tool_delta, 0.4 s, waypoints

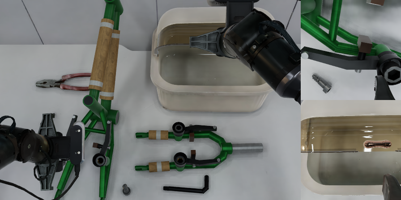R 133 533 478, 3 76 64, 100 1 -5, 12. L -255 728 319, 6 94 32, 4 32 -95, 35. Camera 852, -5 84 54, 100 5 0

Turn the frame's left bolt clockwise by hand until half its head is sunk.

R500500500500500500501 L501498518500500479495
